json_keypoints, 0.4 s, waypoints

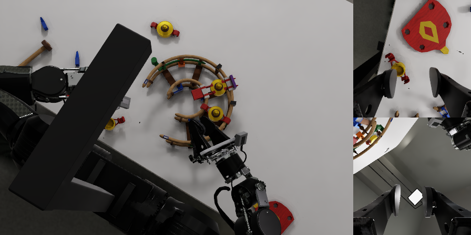R 230 -48 235, 50 86 -6, -61 41 68, 37. L 155 214 84, 0 0 -100, 93 37 0, 59. Camera 38 -107 1193, 18 11 -98, 53 -85 0
{"right": {"points": [170.2, -151.8, 243.1, 247.7, -59.8, 215.9, 212.8, -36.7, 254.8]}, "left": {"points": [155.2, 213.5, 204.1, 191.5, 228.1, 84.0, 118.5, 199.3, 84.1]}}

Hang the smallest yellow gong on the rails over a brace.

{"right": {"points": [102.7, -108.1, 216.8, 198.0, -30.2, 225.3, 172.4, -25.8, 276.7]}, "left": {"points": [157.1, 211.3, 191.9, 193.0, 224.9, 71.7, 120.2, 196.9, 72.0]}}
